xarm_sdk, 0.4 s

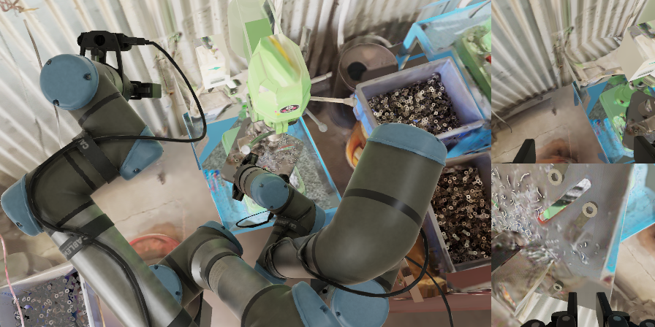R 357 67 42, 44 27 -86, -88 30 -35, 20. L 373 281 440, 50 2 -87, 3 -100 0, 87. Camera -92 5 1226, 37 4 -93, 6 -100 -1
right.set_servo_cartesian([356.6, 67.2, 42.3, -157.6, 21.6, -100.3])
right.set_gripper_position(196)
left.set_servo_cartesian([372.6, 280.8, 440.3, -179.9, -29.8, 1.7])
left.set_gripper_position(847)

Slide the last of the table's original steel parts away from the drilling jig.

right.set_servo_cartesian([353.8, 60.0, 52.1, -174.7, 28.3, -138.4])
right.set_gripper_position(194)
